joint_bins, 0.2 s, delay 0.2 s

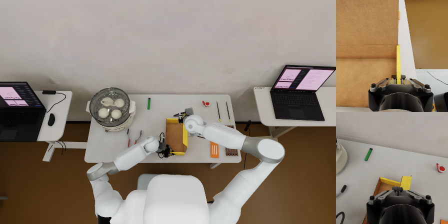R joints 46 46 -84 108 142 -26 51, 558 -97 286, 49 15 -86, 28 -96 -1, 0. L joints 28 -59 34 -93 -1 36 48, 370 -58 33, 0 -58 -82, -100 0 -1, 9. Camera 58 -16 1413, 43 1 -90, 3 -100 0

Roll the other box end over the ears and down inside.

118 128 123 130 116 138 125 0 128 128 128 128 128 128 128 0
